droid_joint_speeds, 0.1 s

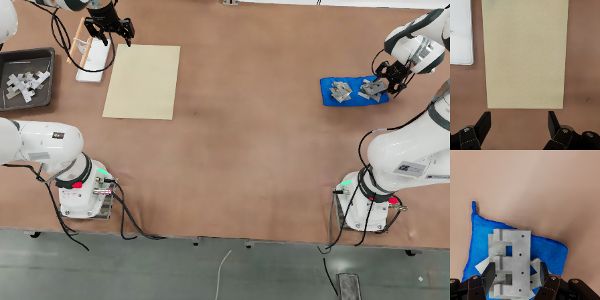R joints -9 18 -9 -138 25 154 20, 467 -673 35, 4 13 -99, -87 -48 -9, 62. L joints -1 -24 -17 -139 -7 117 -14, 398 387 306, -1 -1 -100, 2 -100 1, 76. Camera -285 1 1067, 37 0 -93, 4 -100 2

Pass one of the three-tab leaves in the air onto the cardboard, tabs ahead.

[-0.01, 0.01, 0.01, 0.00, 0.00, 0.01, -0.01, 0.29, 0.00, 0.00, 0.00, 0.00, 0.00, 0.00, 0.00, 0.15]
